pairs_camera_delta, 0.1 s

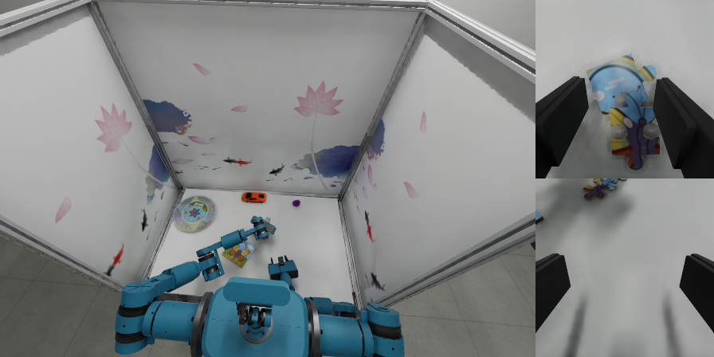R 62 457 1234, -14 -18 97, 99 -12 12, 72. L -7 312 1386, 16 33 93, 87 40 -29, 44. Camera 1294, 1 -65 -76

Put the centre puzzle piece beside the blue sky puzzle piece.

R: position x=+0 y=+0 z=+0 | L: position x=+1 y=+2 z=+1 rotation rx=+0.0 ry=+0.6 rz=+0.7 grip=-1
